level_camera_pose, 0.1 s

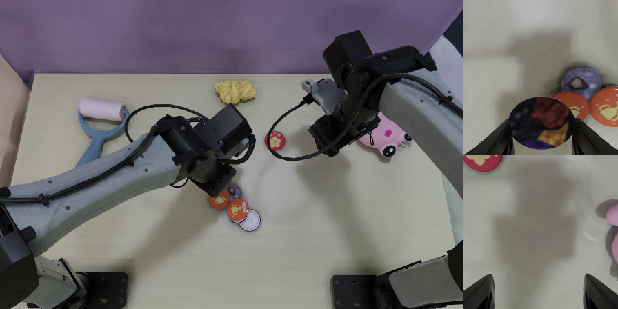R 199 621 231, 0 100 -1, 84 1 55, 64. L -47 666 167, 11 99 8, 77 -3 -64, 43. Camera 744, -1 95 30, 100 1 0
R550655308500600499584501555064 L488667292511599508577497436043

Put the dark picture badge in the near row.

R550655308500600499584501555065 L486671298507600506576498435038
